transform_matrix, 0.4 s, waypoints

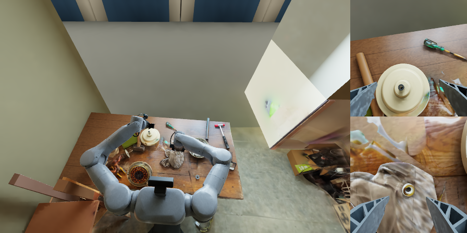R 431 -71 66, 8 -1 -100, -9 -100 0, 48. L 557 181 246, 56 -10 -82, -17 -98 1, 82. Camera -95 -62 1204, 62 3 -78, 6 -100 1
right matrix: 0.993 -0.091 0.082 0.431 -0.090 -0.996 -0.008 -0.071 0.082 0.001 -0.997 0.066; gripper: 0.048
left matrix: 0.811 -0.173 0.559 0.557 -0.139 -0.985 -0.103 0.181 0.568 0.006 -0.823 0.246; gripper: 0.082

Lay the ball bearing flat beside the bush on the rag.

right matrix: 0.994 0.016 0.104 0.349 0.021 -0.999 -0.045 -0.198 0.103 0.047 -0.994 0.047
left gripper: 0.083
